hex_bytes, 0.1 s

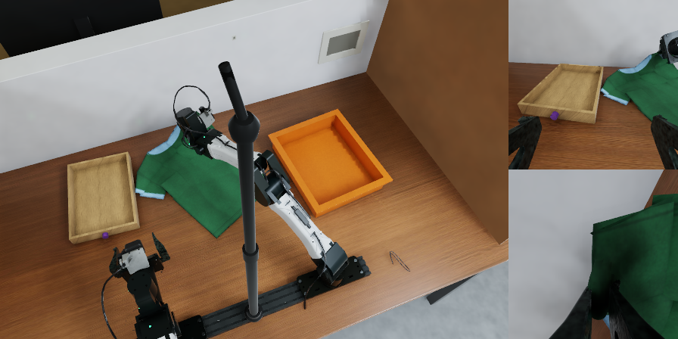R -232 1070 900, -30 47 83, 46 83 -31, 11. L -329 1022 417, -39 11 92, 92 -4 39, 101. Camera 1187, 0 84 54, 100 0 0

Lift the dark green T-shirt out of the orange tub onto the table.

803812827800800800FFF800800800800800800000
